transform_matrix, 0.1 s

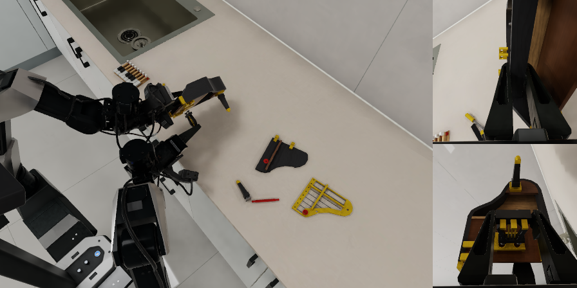R 395 -58 103, 100 -7 -5, -1 49 -87, 33. L 441 27 131, 96 -17 -23, -27 -83 -49, 14. Camera 96 -385 750, 40 33 -85, 63 -77 -1
right matrix: -0.089 -0.006 0.996 0.395 -0.867 0.493 -0.074 -0.058 -0.491 -0.870 -0.049 0.103; gripper: 0.033
left matrix: 0.109 -0.268 0.957 0.441 -0.527 -0.832 -0.172 0.027 0.843 -0.486 -0.232 0.131; gripper: 0.014

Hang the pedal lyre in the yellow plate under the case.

right matrix: -0.089 -0.006 0.996 0.396 -0.859 0.507 -0.074 -0.057 -0.504 -0.862 -0.051 0.107; gripper: 0.000
left matrix: 0.110 -0.268 0.957 0.441 -0.527 -0.832 -0.172 0.027 0.843 -0.486 -0.232 0.131; gripper: 0.000
